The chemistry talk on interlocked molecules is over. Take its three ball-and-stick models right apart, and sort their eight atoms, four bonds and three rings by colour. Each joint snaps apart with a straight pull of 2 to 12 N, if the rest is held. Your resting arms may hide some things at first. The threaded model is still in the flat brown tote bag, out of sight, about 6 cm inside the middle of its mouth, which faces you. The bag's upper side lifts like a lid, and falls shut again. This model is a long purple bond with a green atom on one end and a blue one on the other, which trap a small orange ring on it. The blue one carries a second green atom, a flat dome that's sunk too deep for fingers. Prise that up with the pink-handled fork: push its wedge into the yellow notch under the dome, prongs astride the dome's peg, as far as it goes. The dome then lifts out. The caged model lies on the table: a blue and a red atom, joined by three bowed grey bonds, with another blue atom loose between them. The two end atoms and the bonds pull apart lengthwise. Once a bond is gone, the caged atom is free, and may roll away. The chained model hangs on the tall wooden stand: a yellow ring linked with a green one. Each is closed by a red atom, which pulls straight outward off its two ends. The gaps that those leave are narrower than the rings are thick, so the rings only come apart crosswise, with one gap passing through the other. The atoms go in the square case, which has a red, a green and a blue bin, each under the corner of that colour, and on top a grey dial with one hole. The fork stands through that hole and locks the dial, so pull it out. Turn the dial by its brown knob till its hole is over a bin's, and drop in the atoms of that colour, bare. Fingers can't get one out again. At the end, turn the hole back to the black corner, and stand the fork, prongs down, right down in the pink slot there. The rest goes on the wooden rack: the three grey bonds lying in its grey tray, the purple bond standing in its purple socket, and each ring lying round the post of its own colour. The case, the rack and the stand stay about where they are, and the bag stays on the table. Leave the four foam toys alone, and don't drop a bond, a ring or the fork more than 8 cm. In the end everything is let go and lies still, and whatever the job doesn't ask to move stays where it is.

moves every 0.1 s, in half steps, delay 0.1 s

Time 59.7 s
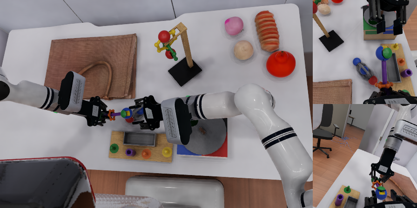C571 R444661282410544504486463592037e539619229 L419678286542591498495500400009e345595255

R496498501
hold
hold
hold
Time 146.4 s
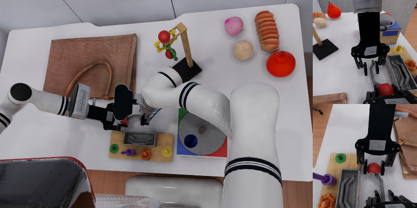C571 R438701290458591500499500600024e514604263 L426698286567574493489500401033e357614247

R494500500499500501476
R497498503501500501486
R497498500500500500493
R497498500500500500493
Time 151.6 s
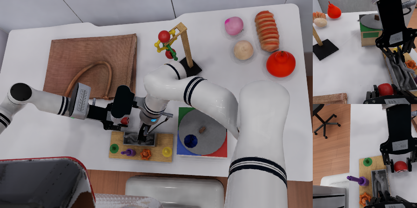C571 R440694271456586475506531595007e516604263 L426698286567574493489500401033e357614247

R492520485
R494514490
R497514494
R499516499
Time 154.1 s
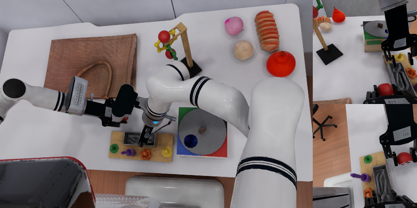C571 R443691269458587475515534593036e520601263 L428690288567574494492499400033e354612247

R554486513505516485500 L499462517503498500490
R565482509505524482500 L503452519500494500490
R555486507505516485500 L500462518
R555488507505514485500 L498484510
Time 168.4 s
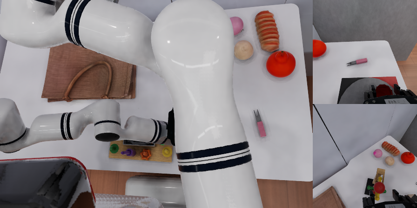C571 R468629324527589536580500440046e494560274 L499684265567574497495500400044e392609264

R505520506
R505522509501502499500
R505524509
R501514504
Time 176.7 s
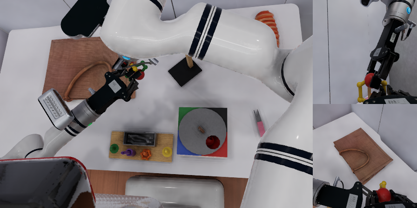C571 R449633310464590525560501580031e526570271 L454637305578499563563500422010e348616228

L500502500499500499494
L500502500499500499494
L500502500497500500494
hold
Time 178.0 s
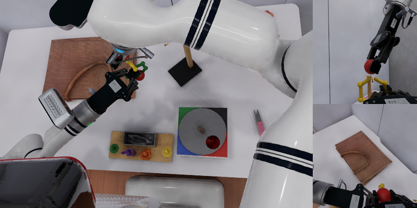C571 R449625310463589525560502580031e527566270 L454637306578500563563498422007e348616228

R567506485500496500490 L496496493501506499494
R562530474503492503490 L495494486501510499494
R560546465501492504490 L492494485504514502494
R541528480 L498496489504510502494
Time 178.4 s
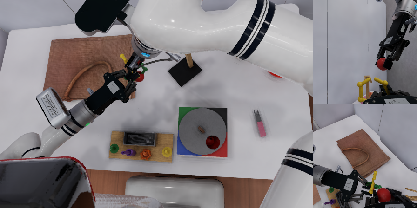C571 R459627306460588525555502583031e537568265 L453637304580500560559497420007e346614231

R535534477500496503490 L496496490504510504494
R532540466503488506490 L498496483501512501494
R544556456501488504490 L495492483504514502494
R531536472 L496496487504510502494
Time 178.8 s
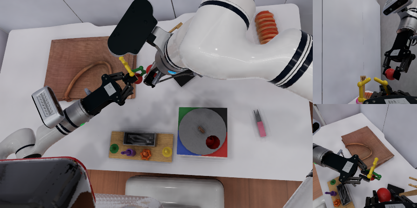C571 R465633301456587523550502586031e546573259 L452636302584500555555497416007e343609235

R531536472500494503490 L495494488504510502494
R532542466504490504490 L495496483501512501494
R542556454501490504490 L495494483503514503494
R529538469500494503490 L496496487504510502494
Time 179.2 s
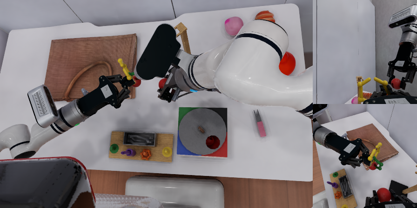C571 R470641295452585522545502590031e554579249 L451636299587500549548497413007e341605239

R530538471498494504490 L496496487504510502494
R532542464503488506490 L497498481501514501494
R541554453500490506490 L495494483504516502494
R527536468498494504490e512530447 L498496489504510502494
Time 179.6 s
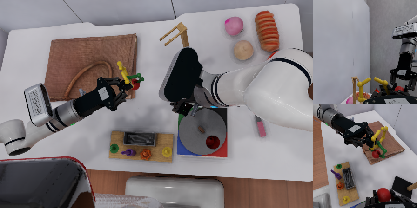C571 R477650288447583519536501593031e560585236 L450635296591500541541498409007e340600243

R526536469498494504490e509528447 L498496486504510502494
R528544462501490507490 L495498480501514501494
R537554451498490507490 L494496481503514500494e497490505
R525538465497496505490 L496496487504510502494e496498496
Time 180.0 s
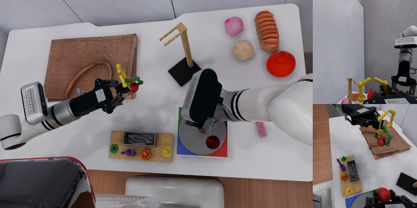C571 R482657282443581517530500595031e562590226 L449635294594500535535498406007e340597246

R522536467500496506490 L497498484504510502494
R528542462503490506490 L495498483501512501494
R537552454498490507490 L494496481501514501494
R522536467497494505490 L497496484503512500494
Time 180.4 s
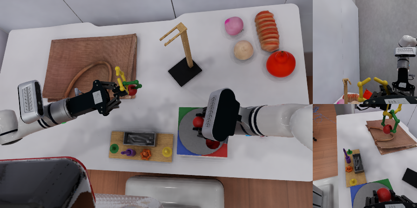C571 R489666275439578514522499598031e562594215 L448634292596500527527499404007e339596247

R519536467498494507490 L497498484503512500494
R522540464501490507490 L497500481501512501494e499500499
R525542462498494504490 L498498483501512501494e499502496
R514530471498494504490 L495500486501510501494
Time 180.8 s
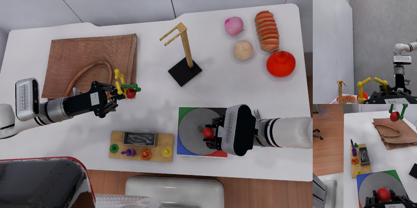C571 R495674269436576511516499599031e561598210 L447633289598500520520499402007e340594248

R510522478 L498500489501506501494
R504522486 L500500492
R499522490500498503490 L502502493
R497522494 L502502493
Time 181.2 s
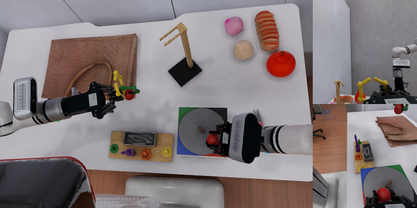C571 R497679266434575510514500599031e559600208 L446632288598500517517499402007e340594248

R497516494 L502502493
R497514494 L500502497e499510490
R499514496 Le499510490
R497514494
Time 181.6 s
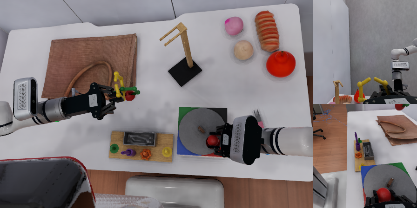C571 R497682265434574510514500599031e558602207 L446633287599500516516499401007e339595248

R499512496
R499510496
R499506496499498501515
R497502497500498500515
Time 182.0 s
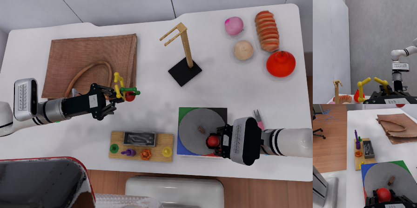C571 R497684265434574510514500599031e558603208 L446633287599500516516500401007e339595247

R496500498500498500513
R496500496
R497500494
hold
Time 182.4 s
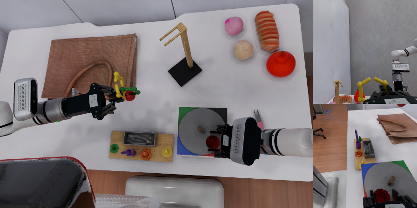C571 R497684265434574509514500599044e558603208 L446633287599500516516500401007e339595247

hold
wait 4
R491460505500500503500
R482420513501498507500
R466412531502496514500
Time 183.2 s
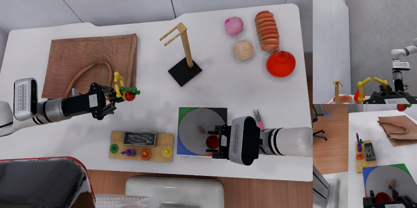C571 R496682264433574509513501599044e558602208 L446633287599500516516500401007e339595247

R451424538500496518500
R438426545503496521500
R435428547504494523500
R429434550503494527500
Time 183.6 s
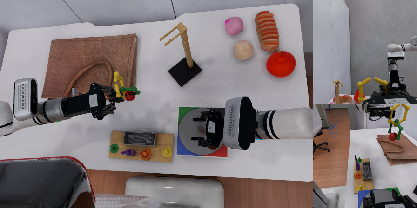C571 R487665271424565508511501599044e559600214 L446633287599500516516500401007e339595247

R425438554503494527500
R428454548501494526500
R434466546503494524500
R441476539503496521500
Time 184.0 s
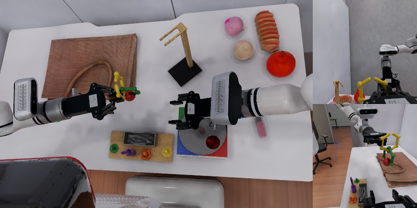C571 R472653282413549505506501600044e554605226 L446633287599500516516500401007e339595247

R437480537503496521500
R437486540502496523500
R437488540500494521500
R439492528501496516500
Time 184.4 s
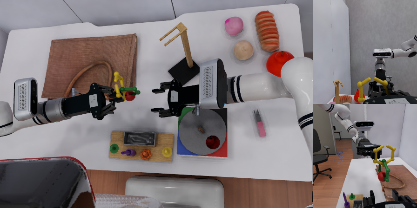C571 R460651289407535503503500600044e545610235 L446633287599500516516500401007e339595247

R444496518501498513500
R454502514500498508500
R467502511
R473500506
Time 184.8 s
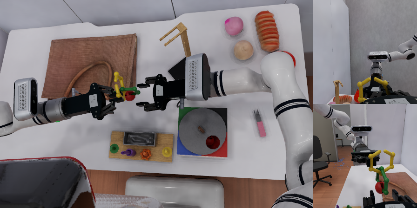C571 R451651293404529501501500600044e538613241 L446633287599500516516500401007e339595247

R479506503
R480506502
R482504500
R484502501
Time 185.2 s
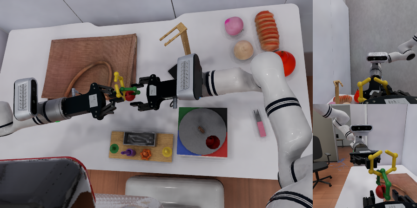C571 R446652293404528501501500600044e536614242 L446633287599500516516500401007e339595247

R486502502
R486502502
R486502502
R490502501
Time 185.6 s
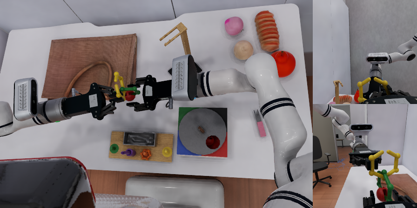C571 R444652293404528501501500600044e535615242 L446633287599500516516500401007e339595247

R494500503501500501460
R497500503501500501460
R499500501500500500468
R500498503500500500470
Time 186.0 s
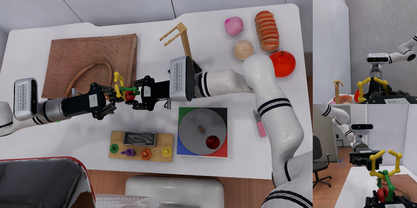C571 R443652293404528501501500600031e534615242 L446633288599500516516500401007e339595247

R500498503500500500470
R501500501500502500470
hold
hold
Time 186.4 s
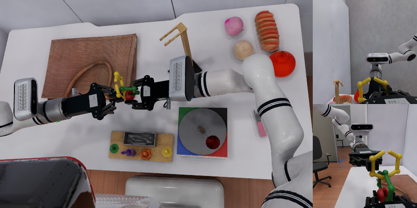C571 R443652293404528501501500600031e534615242 L446633287599500516516500401007e339595247

hold
hold
R500516500
R500530500
R499540499
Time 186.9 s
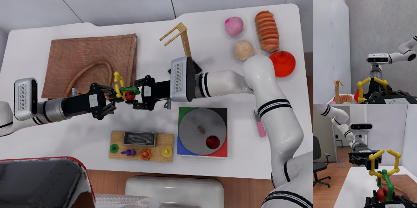C571 R443654294404527502502500600031e533616242 L446633288599501516516500401007e339595247

R496538498
R506536492499498499490
R516536485499500496490
R538528477499502487490
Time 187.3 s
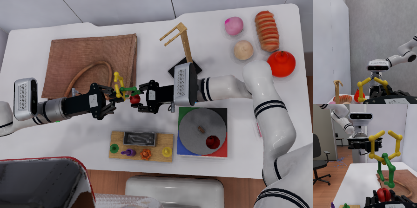C571 R444662293404529502502500600031e531617242 L446633287599500516516500401007e339595247

R556524466498504483490
R570520467500504482490
R549518477499504487490
R548514479501504486490 L504498504500494500494
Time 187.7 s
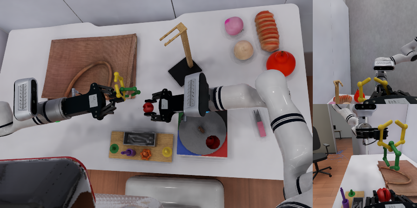C571 R454666287408538503503501600031e539616235 L446633287599500516516500401007e339595247

R556516469498504483490 L506496510500488500494
R570522464498504480490 L505498514500484500494
R547516477499502487490 L501500510500488500494
R547514477498502486490 L502500509497488500494
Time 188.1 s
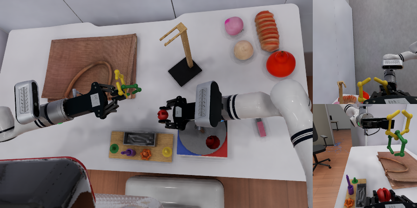C571 R464669282412548505506501600031e546613227 L448632289597500523523501403007e338597244

R556516469498504483490 L505498514499484499494
R570522464500504479490 L505496514499482499494
R547516474499504487490 L502500509497490500494
R545512476499502487490 L502500509497490500494
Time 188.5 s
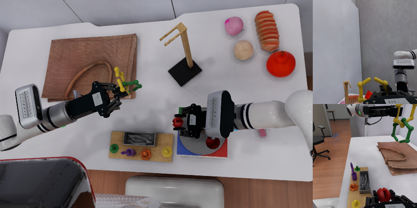C571 R474671277418557506508501600031e552609221 L449631291595500532532501405007e337599239

R556514469498504483490 L504500513497486500494
R569520466498504480490 L506496513496482498494
R547514477499502487490 L504500510497488500494
R547514477499504487490 L502500509499490499494
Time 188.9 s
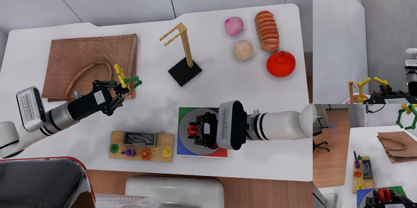C571 R483674271424564507510501599031e556605215 L450631293592500539539501408007e337602235

R554516471499504484490 L504498513500486500494
R564524464497504481490e511482458 L506496510499484499494
R544514477499502487490e504490472 L504500507496488498494
R519526486499500493490 L504502510496486498494
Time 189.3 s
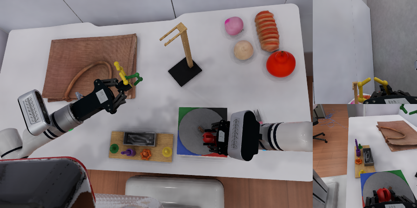C571 R495677266432573509513500599031e558602209 L451630295588500548548502412007e339607229

R509538492 L504498513499484499494
R506542495 L506498510497484497494
R500522497 L504500507496490498494
R497506500 L505498509497488500494
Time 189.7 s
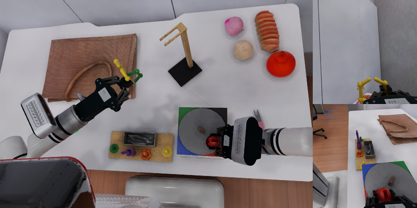C571 R498684265434574509513500599031e557603207 L452630297583500556556501417007e343613221

L506496516500480500494
R497500500500500500515 L510496515497478497494
R497500500500500500515 L511498512497480497494
R497500500500500500513 L508496512499484499494
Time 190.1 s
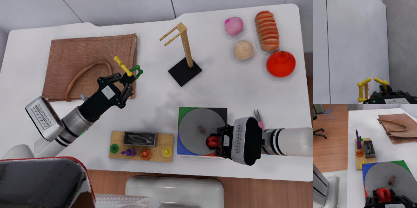C571 R498684265434574509513500599036e557604207 L454629299575500566566501425007e350620212

L506496510499484499494
L506496510500484500494
L506496510500486500494
L505496509499490499494
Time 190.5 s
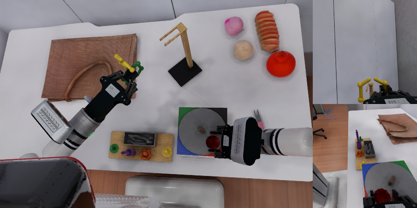C571 R497684265434574509513500599044e557604207 L455628302568500573573500432007e361625204

L501498504
hold
hold
hold
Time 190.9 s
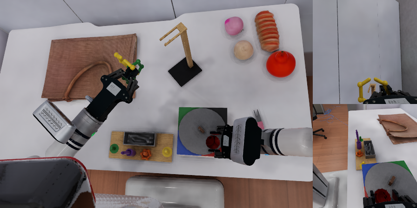C571 R497684265434574509513500599044e557604207 L456628302565500576576499435007e365626201

hold
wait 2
R487462506503504506476
R477422513505508512476
R466424525509514519484
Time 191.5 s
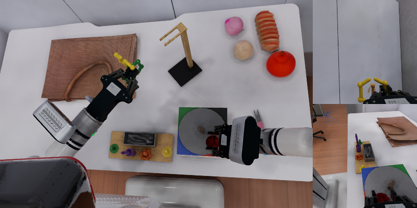C571 R496682265433573510514500599036e557603207 L455628302565500576576499435007e365626201

R459448529511518525500
R449456532513522529500
R443454535513522529500
R443454535513520529500
